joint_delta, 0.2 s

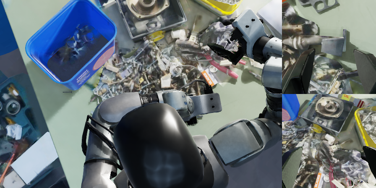R joints -9 -45 -48 -39 7 82 76, 241 -274 203, 74 33 -59, 37 -93 -5, 82. L joints -90 -10 -88 13 -73 63 2, 114 -153 29, -9 -32 -94, -96 28 0, 51. Camera 38 43 1016, 18 -9 -98, -42 -91 0

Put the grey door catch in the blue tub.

L509495485513512488493499
